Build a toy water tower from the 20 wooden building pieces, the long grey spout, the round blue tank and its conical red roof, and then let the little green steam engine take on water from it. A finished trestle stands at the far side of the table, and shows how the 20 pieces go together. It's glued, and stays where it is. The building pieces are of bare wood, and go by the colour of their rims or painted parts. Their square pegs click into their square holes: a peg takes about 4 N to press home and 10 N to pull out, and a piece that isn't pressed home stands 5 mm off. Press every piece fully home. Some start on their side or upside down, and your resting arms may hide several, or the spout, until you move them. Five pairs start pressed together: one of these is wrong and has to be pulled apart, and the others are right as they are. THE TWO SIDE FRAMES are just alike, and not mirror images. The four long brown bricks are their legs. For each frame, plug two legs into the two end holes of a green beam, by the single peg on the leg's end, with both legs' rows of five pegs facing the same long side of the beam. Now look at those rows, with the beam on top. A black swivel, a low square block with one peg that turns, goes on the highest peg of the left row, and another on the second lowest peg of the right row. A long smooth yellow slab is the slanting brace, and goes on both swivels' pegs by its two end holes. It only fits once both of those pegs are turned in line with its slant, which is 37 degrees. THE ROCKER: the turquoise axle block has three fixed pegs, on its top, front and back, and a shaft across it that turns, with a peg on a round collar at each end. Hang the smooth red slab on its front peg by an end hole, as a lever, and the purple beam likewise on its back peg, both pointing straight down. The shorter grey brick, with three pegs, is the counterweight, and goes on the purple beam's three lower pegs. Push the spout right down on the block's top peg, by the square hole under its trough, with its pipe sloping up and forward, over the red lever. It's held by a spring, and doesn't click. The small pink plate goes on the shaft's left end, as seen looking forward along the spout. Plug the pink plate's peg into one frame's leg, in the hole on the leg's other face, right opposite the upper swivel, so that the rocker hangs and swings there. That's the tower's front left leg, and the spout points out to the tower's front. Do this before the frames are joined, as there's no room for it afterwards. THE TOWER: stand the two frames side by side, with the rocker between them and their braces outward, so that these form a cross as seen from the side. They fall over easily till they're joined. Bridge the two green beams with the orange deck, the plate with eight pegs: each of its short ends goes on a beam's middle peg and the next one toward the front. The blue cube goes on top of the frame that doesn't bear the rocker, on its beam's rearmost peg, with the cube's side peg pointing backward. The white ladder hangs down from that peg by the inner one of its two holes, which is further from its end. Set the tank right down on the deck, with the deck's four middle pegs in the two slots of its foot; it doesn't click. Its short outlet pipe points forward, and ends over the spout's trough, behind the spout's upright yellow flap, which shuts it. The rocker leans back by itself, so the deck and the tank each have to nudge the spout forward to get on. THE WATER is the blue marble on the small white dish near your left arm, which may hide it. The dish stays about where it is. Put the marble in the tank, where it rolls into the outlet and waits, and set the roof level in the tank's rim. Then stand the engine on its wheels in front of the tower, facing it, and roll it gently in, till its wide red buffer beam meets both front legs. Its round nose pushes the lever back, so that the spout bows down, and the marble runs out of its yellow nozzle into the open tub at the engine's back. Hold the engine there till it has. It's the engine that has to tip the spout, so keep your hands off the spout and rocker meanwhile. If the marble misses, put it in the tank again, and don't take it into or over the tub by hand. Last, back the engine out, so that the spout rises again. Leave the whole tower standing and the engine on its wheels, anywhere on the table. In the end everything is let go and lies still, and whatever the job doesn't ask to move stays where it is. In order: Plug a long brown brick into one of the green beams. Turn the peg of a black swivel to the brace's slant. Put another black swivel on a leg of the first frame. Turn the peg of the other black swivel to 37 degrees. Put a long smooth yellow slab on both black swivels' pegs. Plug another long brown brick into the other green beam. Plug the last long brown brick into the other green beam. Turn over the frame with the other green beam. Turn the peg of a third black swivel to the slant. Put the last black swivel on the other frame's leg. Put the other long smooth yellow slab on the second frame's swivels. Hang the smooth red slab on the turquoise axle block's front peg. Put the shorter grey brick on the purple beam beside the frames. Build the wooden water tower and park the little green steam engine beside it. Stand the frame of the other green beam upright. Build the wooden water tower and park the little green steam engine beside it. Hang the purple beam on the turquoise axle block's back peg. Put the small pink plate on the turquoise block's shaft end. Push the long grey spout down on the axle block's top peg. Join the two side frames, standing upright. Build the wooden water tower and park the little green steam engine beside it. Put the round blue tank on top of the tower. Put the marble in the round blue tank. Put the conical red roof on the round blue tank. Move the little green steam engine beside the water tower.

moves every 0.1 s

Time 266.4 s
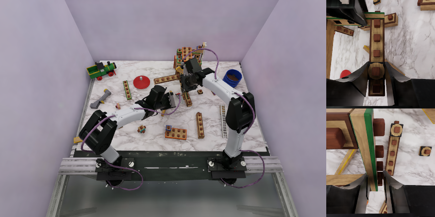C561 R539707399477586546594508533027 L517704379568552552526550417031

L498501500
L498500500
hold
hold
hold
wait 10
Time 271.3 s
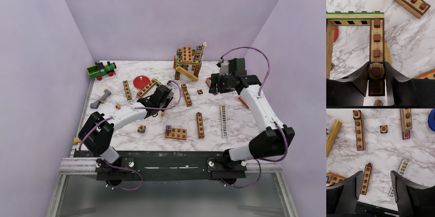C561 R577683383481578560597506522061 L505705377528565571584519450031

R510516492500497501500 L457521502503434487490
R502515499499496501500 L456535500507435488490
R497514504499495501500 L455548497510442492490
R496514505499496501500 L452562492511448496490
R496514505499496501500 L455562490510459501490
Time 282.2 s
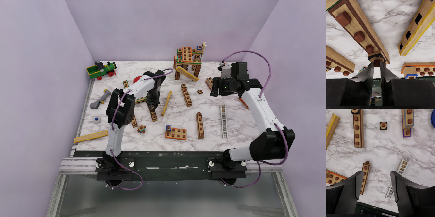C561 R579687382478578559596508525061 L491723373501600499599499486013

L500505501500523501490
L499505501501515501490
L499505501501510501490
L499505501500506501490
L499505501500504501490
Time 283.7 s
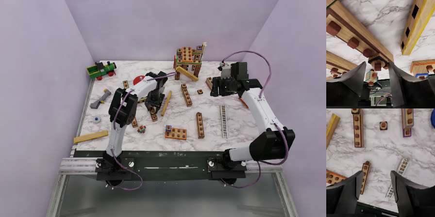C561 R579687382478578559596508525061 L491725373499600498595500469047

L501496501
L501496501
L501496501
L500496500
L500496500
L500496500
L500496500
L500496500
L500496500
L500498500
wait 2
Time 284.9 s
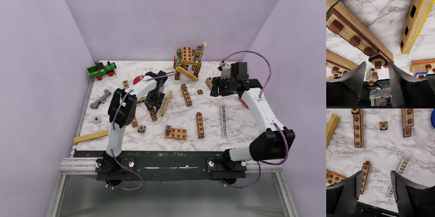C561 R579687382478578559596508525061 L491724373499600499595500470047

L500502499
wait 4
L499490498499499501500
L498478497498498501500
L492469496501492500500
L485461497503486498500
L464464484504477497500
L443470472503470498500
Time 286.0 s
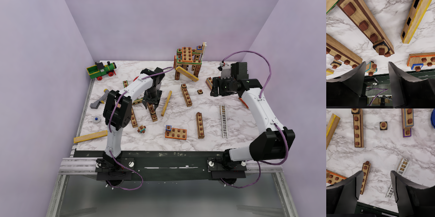C561 R579687382478578559596508525061 L486715370500600501598500482047

L424488464501466499500
L421501470502465499500
L423515481501466499500
L425523489501468499500
L437524494501473500500
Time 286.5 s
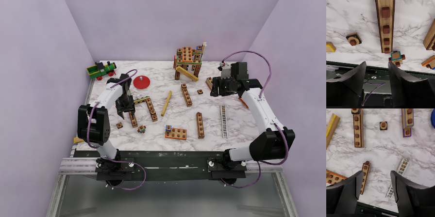C561 R579687382478578559596508525061 L453716357499600499596501528047

L446523492501477500500
L463516493501484500500
L472511494501488500500
L484506499502494500500
L493503501
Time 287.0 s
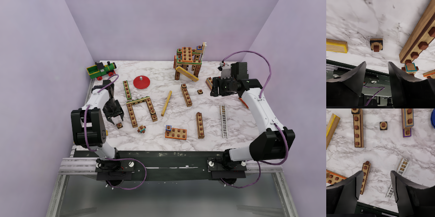C561 R579687382478578559596508525061 L440721353499600499588501547047

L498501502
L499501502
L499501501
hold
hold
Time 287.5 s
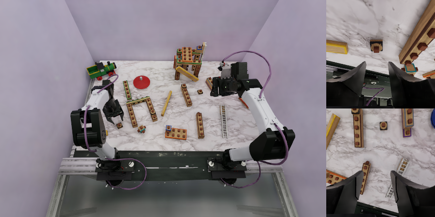C561 R579687382478578559596508525061 L440721353499600500588501547047

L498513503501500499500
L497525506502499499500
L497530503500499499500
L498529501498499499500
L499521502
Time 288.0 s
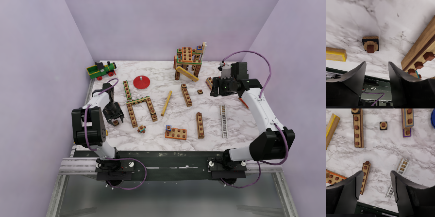C561 R579687382478578559596508525061 L439728353499600500588500548047

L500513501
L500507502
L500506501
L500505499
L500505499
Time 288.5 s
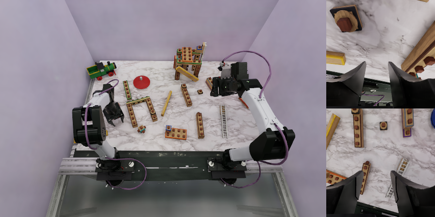C561 R579687382478578559596508525061 L439730354499600501588500548047

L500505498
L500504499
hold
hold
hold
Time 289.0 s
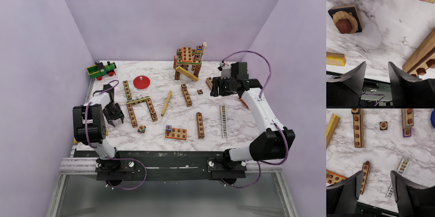C561 R579687382478578559596508525061 L439731353500600499588501548047

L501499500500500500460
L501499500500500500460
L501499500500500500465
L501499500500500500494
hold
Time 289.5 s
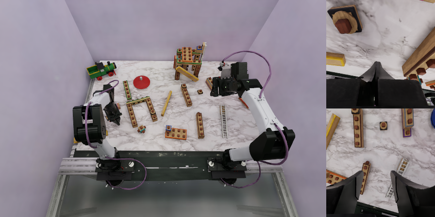C561 R579687382478578559596508525061 L439731353500600499588501548000

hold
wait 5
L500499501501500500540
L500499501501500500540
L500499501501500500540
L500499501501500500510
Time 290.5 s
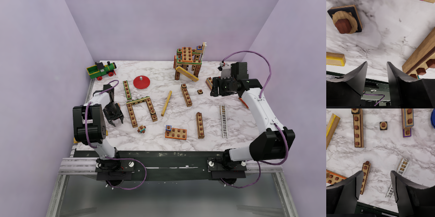C561 R579687382478578559596508525061 L439731353500600499588501548044

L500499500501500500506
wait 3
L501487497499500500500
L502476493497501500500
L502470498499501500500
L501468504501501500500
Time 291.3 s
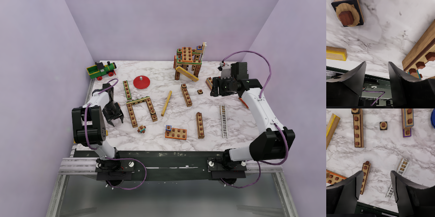C561 R579687382478578559596508525061 L439727353500600499588501548047

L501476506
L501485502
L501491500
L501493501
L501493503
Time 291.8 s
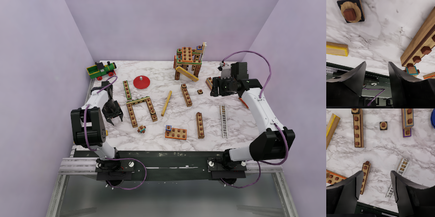C561 R579687382478578559596508525061 L439724353500600499588501548047

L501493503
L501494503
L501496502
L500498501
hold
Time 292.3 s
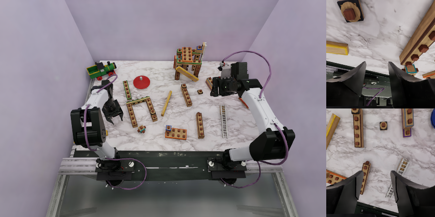C561 R579687382478578559596508525061 L439722354500600499588500548047

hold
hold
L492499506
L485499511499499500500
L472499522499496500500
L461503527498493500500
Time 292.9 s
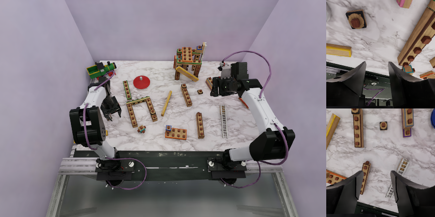C561 R579687382478578559596508525061 L435719359500600503587499549047

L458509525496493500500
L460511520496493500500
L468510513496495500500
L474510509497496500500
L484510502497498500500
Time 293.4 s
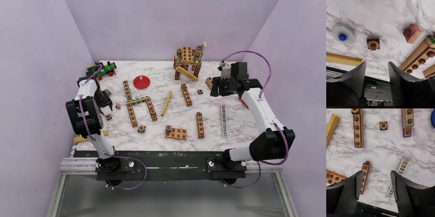C561 R579687382478578559596508525061 L422720368499600503582499557047

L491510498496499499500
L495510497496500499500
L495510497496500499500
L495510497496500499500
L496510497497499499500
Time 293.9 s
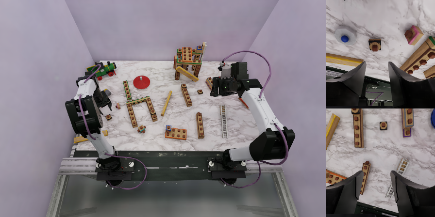C561 R579687382478578559596508525061 L421720368499600502582500557047

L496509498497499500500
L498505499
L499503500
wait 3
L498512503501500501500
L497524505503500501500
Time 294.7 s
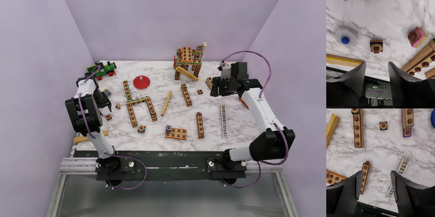C561 R579687382478578559596508525061 L421722368500600500582500557047

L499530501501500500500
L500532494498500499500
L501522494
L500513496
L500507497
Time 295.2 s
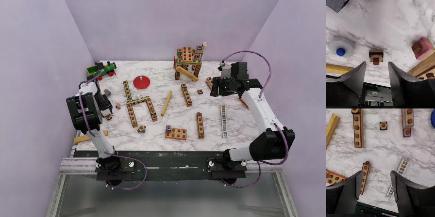C561 R579687382478578559596508525061 L420730368500600500582500557047

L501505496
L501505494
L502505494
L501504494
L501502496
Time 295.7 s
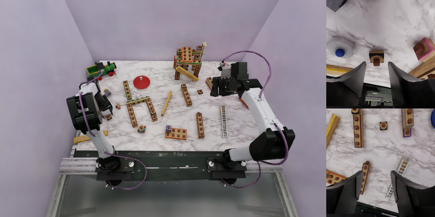C561 R579687382478578559596508525061 L420731367500600499582500557047

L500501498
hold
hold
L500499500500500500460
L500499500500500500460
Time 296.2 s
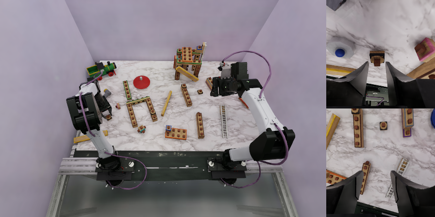C561 R579687382478578559596508525061 L420731367500600499582500557024

L500499500500500500465
L500499500500500500489
L500499500500500500489
L500499501501500500489
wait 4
L502489494497499499490
L504479487494499498490
L513464497494502498490
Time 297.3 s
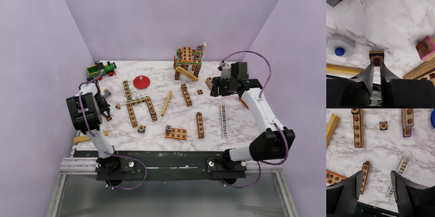C561 R579687382478578559596508525061 L421730365502600496582501557012

L521450510496504499490
L536440536503509501490
L552441550507513501490
L566461546505516500490
L572483539502516499490
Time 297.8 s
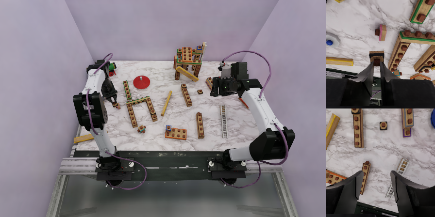C561 R579687382478578559596508525061 L436712381500600506591498542012

L563506525498513499490
L553515519498510500490
L531518509498504500490
L516517505499500500490
L506510504
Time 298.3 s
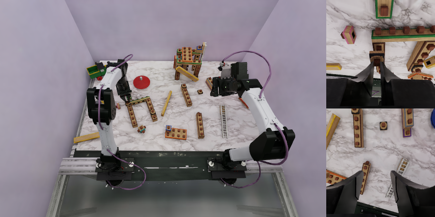C561 R579687382478578559596508525061 L452717385501600501595499530012

L504507502
L503505501
L503503502
L503503501
L503503500
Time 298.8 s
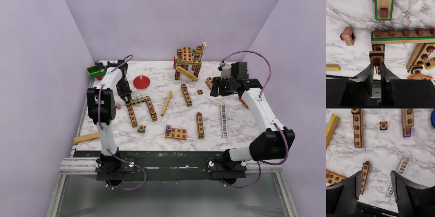C561 R579687382478578559596508525061 L452718385501600502595499531012

L503503500
L502503500
L502502500
hold
hold
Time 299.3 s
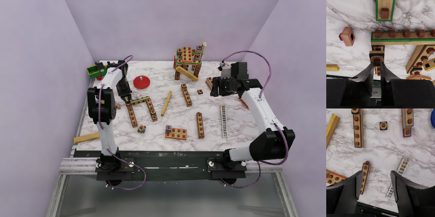C561 R579687382478578559596508525061 L452719385501600501595499532012

hold
L502500500
L502500500
L502500500
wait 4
L500502500
L501503501
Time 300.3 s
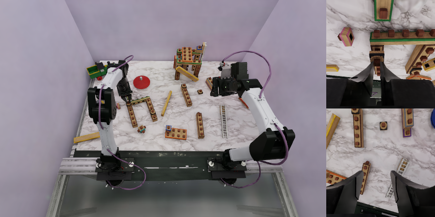C561 R579687382478578559596508525061 L452719385501600501595499532012

L500503500
L500503499
L500503499
L500502499
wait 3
L500502500
L500502500
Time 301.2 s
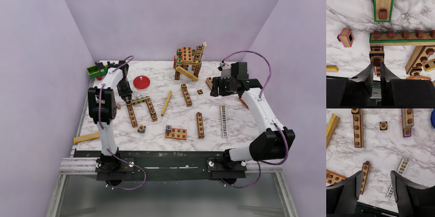C561 R579687382478578559596508525061 L452720385501600501595499532012

L500503500
L500503500
L500504499
L500503500
L500503500
L500503500
L500503500
L500503500
L500503500
L500503500
L500503500
L500501498
L501498497
L501499497
L501499497
L501499498
L501499498
L501500498
L501500498
L500501498
L500502498
L500503499
L500503499
L500503500
L500503499
L500503499
L500503499
L500503499
L500503499
L500503500
L500503500
L500496499
L500489499
L500489500
L500489503
L500491504
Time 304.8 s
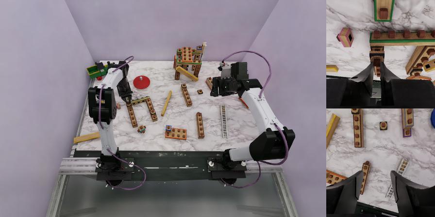C561 R579687382478578559596508525061 L453720385501600500595499532012

L500493504
L500495504
L500497503
L500497503
L500497503
L500497502
L500497501
L500497501
L500497501
L500497501
L500497501
L500497501
L500497502
L500497502
L500497502
L500497502
L500497502
L500497502
L500497502
L500497502
L500497502
L500498502
L500498501
hold
hold
hold
L500500500
hold
L500501499
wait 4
L500501499
hold
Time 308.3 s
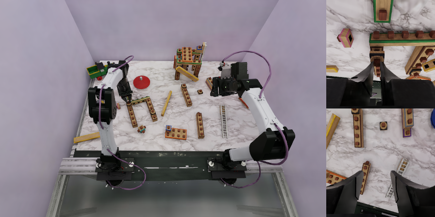C561 R579687382478578559596508525061 L453720386501600501595499532013

L500502498
L499503498
L499505498
L499506497
L499505497
L499504497
L499504497
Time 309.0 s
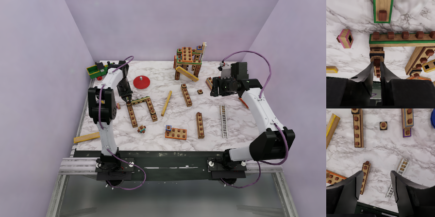C561 R579687382478578559596508525061 L453720386501600502595499532013

L499504497
L499504497
L500504498
L499504498
L499503498
L500503498
L500503498
L499503498
L500503498
L500503498
L500503498
L500503499
L499501497
L498500495
L498500496
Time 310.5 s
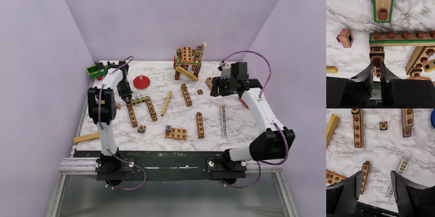C561 R579687382478578559596508525061 L453721385501600502595499532013

L499500497
L500497501502500500490
L500496501
L500496501
L500495502
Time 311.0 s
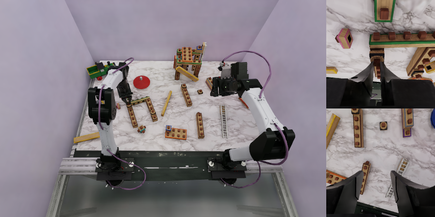C561 R579687382478578559596508525061 L453722384501600501595499532013

L500495502
L500496502
L501497503
L501498504
L501498504
L500498504
L500498504
L500498504
L501498504
L501498504
L500498503
L500498503
L500498503
L501498502
L500498502
L500498502
L500498502
L500498502
L500498502
L500498502
L500499502
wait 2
L499505501
L499511501500500501490
L498516501499500502490
L498521500498500502490
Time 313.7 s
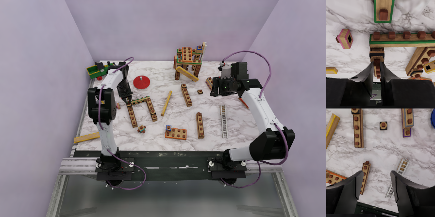C561 R579687382478578559596508525061 L453721385501600502595498532013

L496526497496500502490
L495530495495500503490
L496529493494500503490
L497528492494500502490
L497528491493500502490
L497528490493500502490
L498521491494500501490
L499515492495500501490
L499510494496500500490
L501504495498500500490
L500505495
L500505495
L500505495
L500505495
L500505495
L499505495
L500505495
L500505495
L500505495
L499505496
L500505496
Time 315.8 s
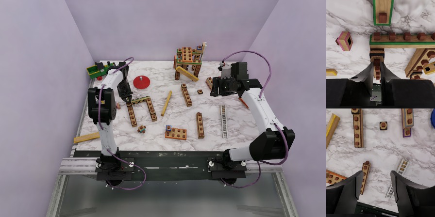C561 R579687382478578559596508525061 L453722386501600504595498532013

L500504496
L500503496
L500503497
L499503497
L500503498
L499505500
L498508502500500501490
L497515500498500502490
L497522498496500503490
L496528494494500503490
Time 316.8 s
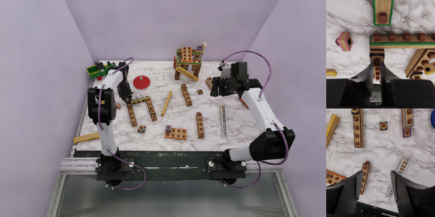C561 R579687382478578559596508525061 L453722386501600504595498532013

L495534492492500504490
L494533492492500504490
L495533492492500504490
L494533492492500504490
L495533492492500504490
L494533492492500504490
L494533492492500504490
L495533491491500503490
L495532490491500503490
L497524492492500502490
L499517494494500501490
L499509496496500501490
L500502499498500500490
L500502499
L500502500
L500502500
L500502500
L500502500
L500503500
L500502500
L500502500
L500502500
L500502500
L500502500
L500502500
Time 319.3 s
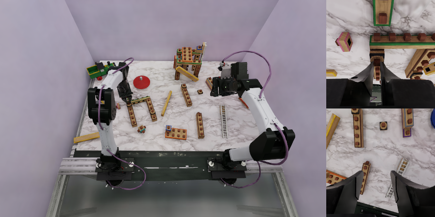C561 R579687382478578559596508525061 L452722386501600504595498532013

hold
hold
hold
L500501500500500500536
L500501500500500500536
L500501500500500500532
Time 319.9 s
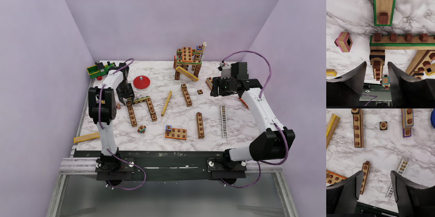C561 R579687382478578559596508525061 L452724385501600502595499532046

L500498502
L500495503
L501495503
L500495503
L500495503
L500495503
L500495502
L500495502
L500495501
L500496501
L500497501
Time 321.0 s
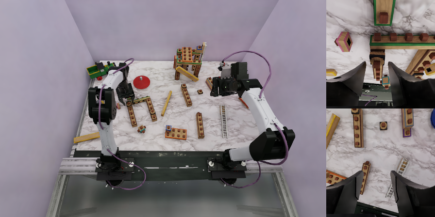C561 R579687382478578559596508525061 L452723385501600503595498532047

hold
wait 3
L498492500500502501500
L496482500500503502500
L497469508507507503469
L498458516514510504469
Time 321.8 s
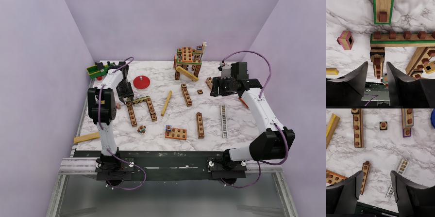C561 R579687382478578559596508525061 L452720386500600505595498530029

L500466514515511505462
L501479509514511505482
L502498503507508504491
L500515498501506504500
L498518498499503503500
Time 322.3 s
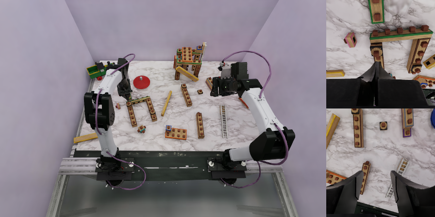C561 R579687382478578559596508525061 L452714387498599517598498521000

L498513500499502503500
L499509502
L499506503
L499506502
L499506502
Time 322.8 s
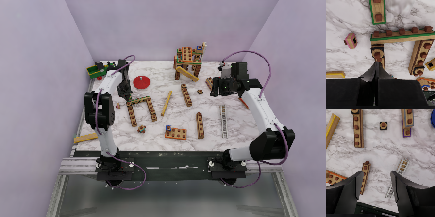C561 R579687382478578559596508525061 L452715387497599517598499521000

L500506501
L500506500
L500506500
L499506499
L499505499
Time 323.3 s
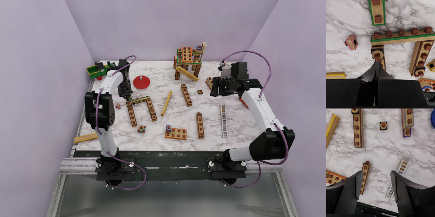C561 R579687382478578559596508525061 L452715387496598517598500519000

L500504499
L500502499
hold
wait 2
L500503500500501500500
L501507500499502501500
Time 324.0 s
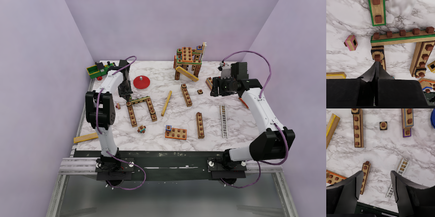C561 R579687382478578559596508525061 L452717387496599516598500519000

L501509500
L501509500
L501508501
L501506502
L501507501
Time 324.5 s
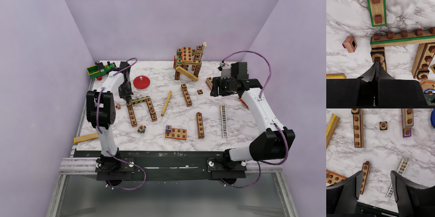C561 R579687382478578559596508525061 L452719387496599515598501518000

L501510499499500501500
L500514496497500501500
L499519493495500501500
L499523491494500502500
L498526489492500502500
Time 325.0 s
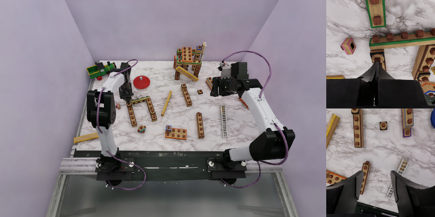C561 R579687382478578559596508525061 L452721387496599515598501518000

L498523489492500502500
L498523489492500502500
L498523489492500502500
L498523488492500502500
L498515491494500501500
L499508494497500501500
L499502495
L499495496498500501500
L500490498499500501500
L500485501501500500500
L500485502
L500486503
L500486505
